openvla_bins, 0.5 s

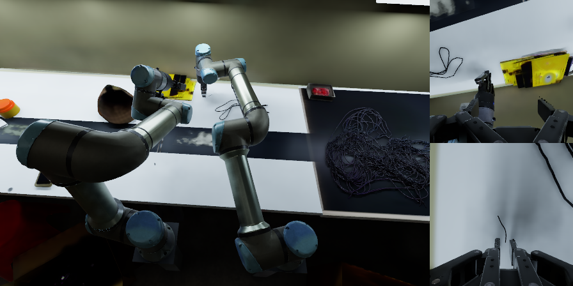R -64 -287 1441, -2 52 85, 3 85 -52, 16. L -190 -274 1144, 20 -14 97, -95 -28 16, 88. Camera 1067, 2 -55 -84

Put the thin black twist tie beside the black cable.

128 131 131 128 128 128 47 128 128 128 128 128 128 255
